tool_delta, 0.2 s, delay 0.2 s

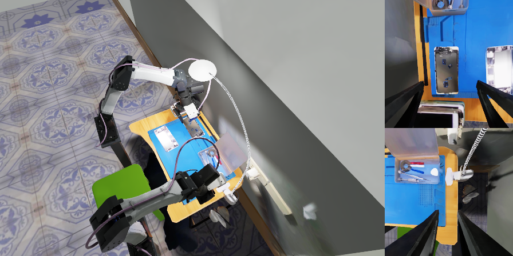R 58 934 301, 34 91 24, 47 6 -88, 31. L -16 974 694, 19 94 -29, -89 3 -46, 88. Camera 1074, 0 84 54, 100 0 0

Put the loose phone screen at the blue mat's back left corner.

R500500500500500500501 L500512500497499498501
